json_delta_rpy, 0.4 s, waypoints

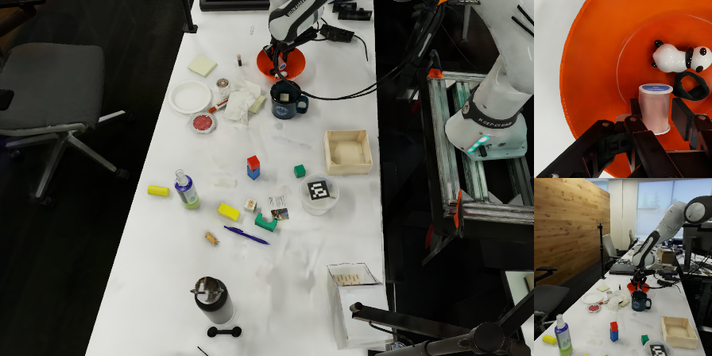R 578 -346 36, -1 -3 -100, 79 61 -2, 34. Camera 520 697 1056, 5 -47 -88, -99 -11 1

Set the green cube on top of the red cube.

{"arm": {"position": {"x": 6.6, "y": 2.8, "z": -0.5}, "rotation": {"roll": 1.6, "pitch": 0.1, "yaw": 0.7}, "grip": 0.45}}
